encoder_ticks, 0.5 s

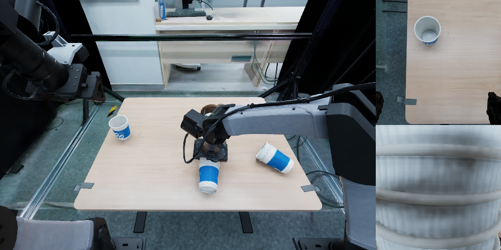R joints 53 122 89 -49 14 58, 293 8 27, 27 -5 -96, -13 -99 2, 70. L joints 11 77 99 -83 6 11, 278 350 312, 48 -1 -88, -2 -100 0, 94. Camera -52 85 547, 70 1 -71, 0 -100 -1
2651,3438,3066,1486,2212,2713,70,2178,2925,3171,1098,2120,2169,94

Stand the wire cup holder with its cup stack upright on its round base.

2623,3443,3138,1376,2143,2660,67,2178,2925,3171,1098,2120,2169,94
